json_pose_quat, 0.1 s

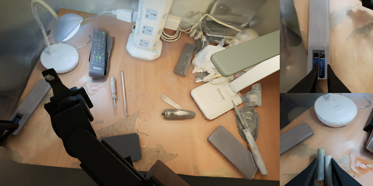R 591 114 35, 66 32 -68, 43 -90 0, 25. L 511 258 30, 46 -26 -85, -46 -89 2, 16. Camera 399 -29 480, 38 -17 -91, -13 -98 13
{"right": {"position": [0.591, 0.114, 0.035], "rotation": [0.089, -0.895, -0.202, -0.388], "gripper": 0.025}, "left": {"position": [0.511, 0.258, 0.030], "rotation": [0.075, 0.934, -0.227, 0.265], "gripper": 0.016}}

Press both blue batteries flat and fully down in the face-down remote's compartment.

{"right": {"position": [0.595, 0.122, 0.031], "rotation": [0.092, -0.894, -0.204, -0.388], "gripper": 0.016}, "left": {"position": [0.520, 0.260, 0.036], "rotation": [0.068, 0.938, -0.225, 0.256]}}
